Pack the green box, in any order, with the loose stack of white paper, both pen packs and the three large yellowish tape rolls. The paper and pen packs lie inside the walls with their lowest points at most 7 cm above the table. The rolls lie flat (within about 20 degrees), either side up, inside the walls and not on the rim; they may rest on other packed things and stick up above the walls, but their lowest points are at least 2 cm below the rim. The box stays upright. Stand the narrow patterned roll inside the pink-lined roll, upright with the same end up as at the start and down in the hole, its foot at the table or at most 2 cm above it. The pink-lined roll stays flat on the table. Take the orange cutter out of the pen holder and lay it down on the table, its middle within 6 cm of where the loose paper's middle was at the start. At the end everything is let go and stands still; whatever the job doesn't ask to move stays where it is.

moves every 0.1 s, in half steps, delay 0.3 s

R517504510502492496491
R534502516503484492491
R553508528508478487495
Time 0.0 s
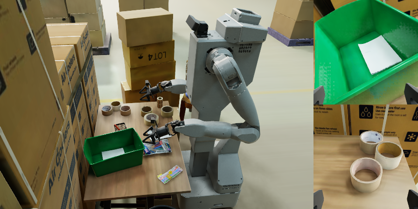C534 R459748649407536490488497599089e618737662 L473747526407535490501529596089e632735531

R561510529508476485500
R561510527508474485500
R561510529508474485500
R563512529508474485500
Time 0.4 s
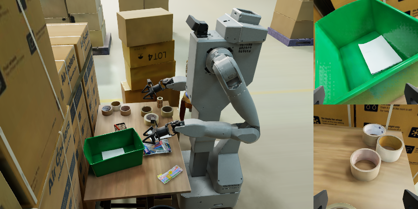C534 R466749653411542481477496597080e622733672 L473747526407535490501529596089e632735531

R563512529508474485500
R565512528506474485500
R563512527506474485500
R563512527508474485500
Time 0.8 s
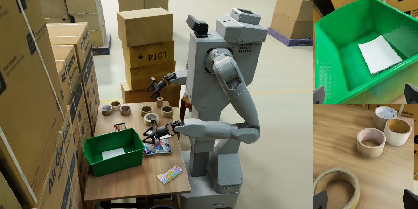C534 R478750660420552468460495591080e629724689 L473747526407535490501529596089e632735531

R560510525508474485500e521452549
R539506512505482491500e515480512
R531506510503488492500
R533506508501486492500
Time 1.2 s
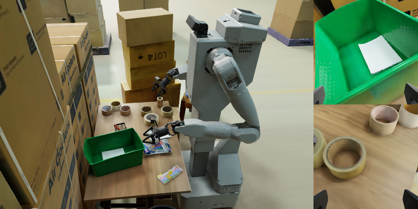C534 R490753667434562458444496582080e634713703 L473747526407535490501529596089e632735531

R532504516503486492500
R527506509503490494500e513496489
R522504504500492496500e513512471
R516502502498496496500
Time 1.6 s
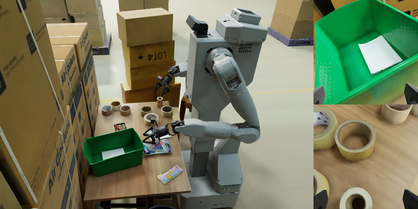C534 R496754671442566453435497576080e636709707 L473747526407535490501529596089e632735531

R514500500500494496500
R511500505502494498500e504510480
R516504504500492498500e508518467
R512502499498496498500
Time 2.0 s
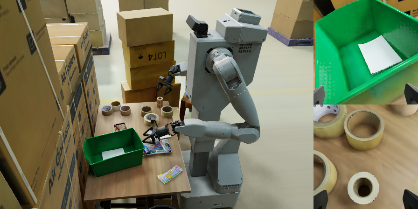C534 R501754673447569450431500572080e638708706 L473747526407535490501529596089e632735531

R506500497
R502498498e500512482
Re500514480
R497498494
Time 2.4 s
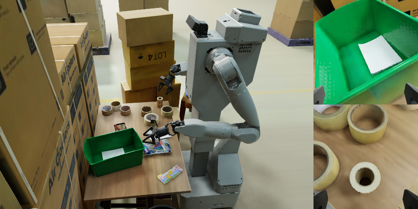C534 R504755674451571449428500570080e639709703 L473747526407535490501529596089e632735531

R497498494
R499496494
R499498494
R498498496
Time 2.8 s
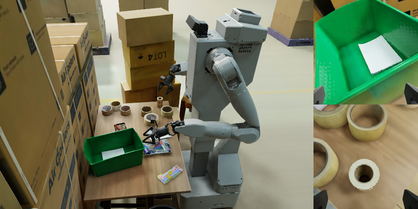C534 R504756675451571450428500570080e639710701 L473747526407535490501529596089e632735531

hold
hold
hold
R493518493
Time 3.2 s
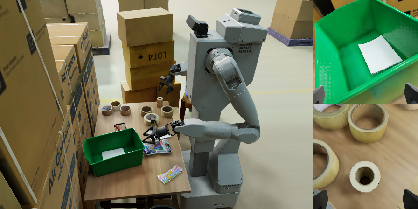C534 R504755674451571449428500569080e639711701 L473747526407535490501529596089e632735531

R487536486
R482546484
R479548488e478540463
R479548486502498500500e477542457
R478548479
R482540480
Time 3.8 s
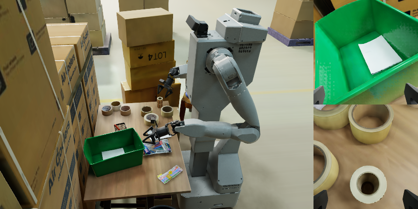C534 R502762671452571449427500569080e637714699 L473747526407535490501529596089e632735531

R485536490
R490520497500502500495e492514483
R498508500500502500495e498508486
R502502500500500500490
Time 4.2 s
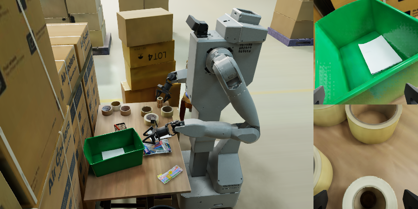C534 R499770667453571448427501568080e633719694 L473747526407535490501529596089e632735531

R502500500500500500490
R500500502500500500490
R500500502500500500490
R502502502500500500490
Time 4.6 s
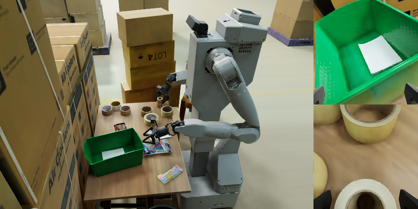C534 R498773667452571449428500569069e632721692 L473747526407535490501529596089e632735531

R502502500500500500490
R500500500500500500490
R500500500500500500490
R500500500500500500490
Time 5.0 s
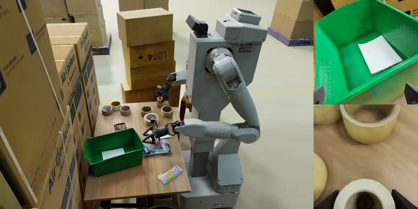C534 R497773667451571449428500569053e632721692 L473747526407535490501529596089e632735531

R500500500500500500495
R500500500500500500495
R500476500500500500495
R500452500500500500505
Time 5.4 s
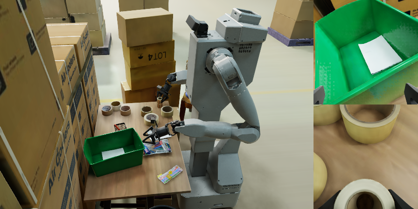C534 R497773667451571449427500569047e632721692 L473747526407535490501529596089e632735531

R498428498
R500422496e502498500
R500428496e500502496
R498436498
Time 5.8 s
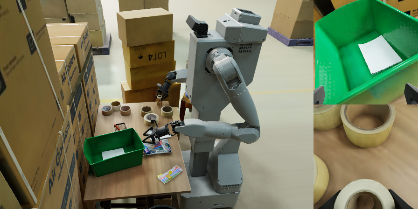C534 R497767668451571449428499569047e632721693 L473747526407535490501529596089e632735531

R500464496
R500486498
hold
hold
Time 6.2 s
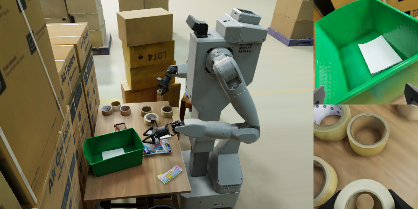C534 R497754668451571449427499569047e632720693 L473747526407535490501529596089e632735531

hold
hold
hold
R480500496
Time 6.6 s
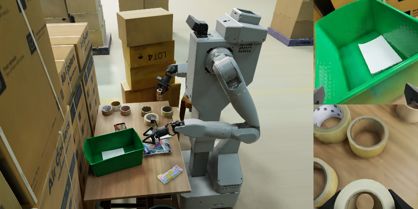C534 R497753668451571449427499569047e632721693 L473747526407535490501529596089e632735531

R463500492
R441498487
R431496488
R427494488
R429494490
R428494492
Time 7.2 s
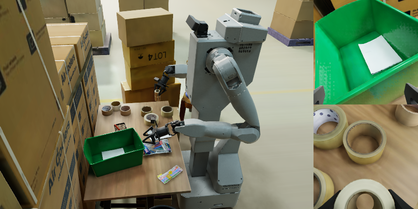C534 R491754665452571448428501569047e625724695 L473747526407535490501529596089e632735531

R427496490
R427496488
R427494490
R426494492
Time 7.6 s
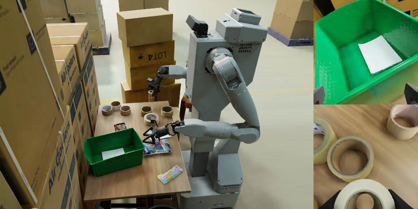C534 R478754662452571448427501569047e611730697 L473747526407535490501529596089e632735531

R426494492e423524489
R427494490e423522485
R427494486
R427494486
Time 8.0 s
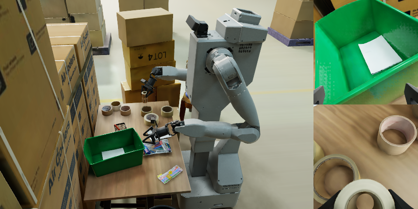C534 R465754659452571449427501569047e597734697 L473747526407535490501529596089e632735531

R431494488
R454492495
R462492498
R464496498
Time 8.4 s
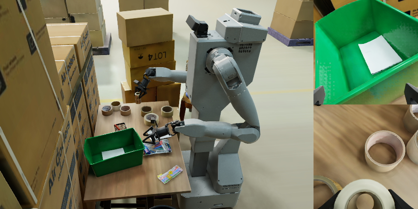C534 R451755656452571448427501569047e584738695 L473747526407535490501529596089e632735531

R464502496
R466496496e466508480
R472494497e472508479
R476496495
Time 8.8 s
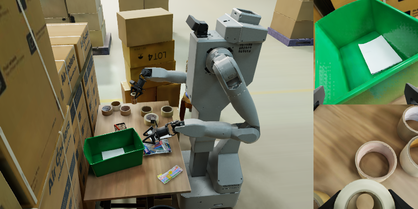C534 R444755655452571449427501569047e576739693 L473747526407535490501529596089e632735531

R483498494
R484498496
R482498496
R482496496
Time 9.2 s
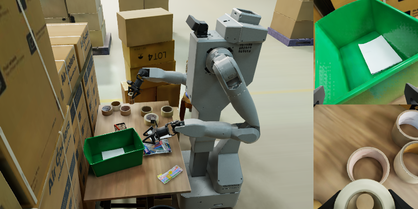C534 R439754655451571449428500569047e571739691 L473747526407535490501529596089e632735531

R486496496e486506480
R492496499e492506481
R496498496
hold
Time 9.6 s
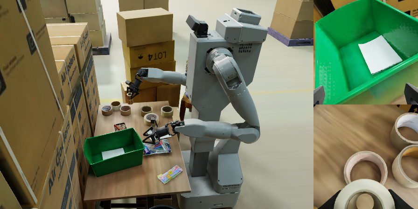C534 R437755654452571449428500569047e569740690 L473747526407535490501529596089e632735531

hold
hold
hold
R483500486
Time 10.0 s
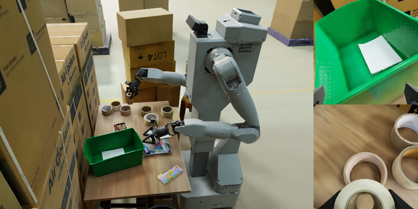C534 R436754654452571449428500569047e568740688 L473747526407535490501529596089e632735531

R469500470
R466510464
R469522470
R476534477
R480540480e486510460
R486542484e492510461
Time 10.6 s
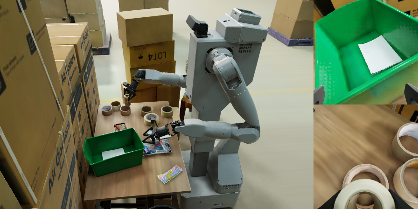C534 R431756648452571449427500568047e563741685 L473747526407535490501529596089e632735531

R492542483
R499548492
R500550498
R502540502
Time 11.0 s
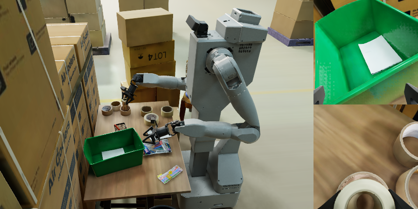C534 R428763645451571449427500569047e561742679 L473747526407535490501529596089e632735531

R504526498
R502512498500500498533
R502508500500500498533
R502506502500500500521
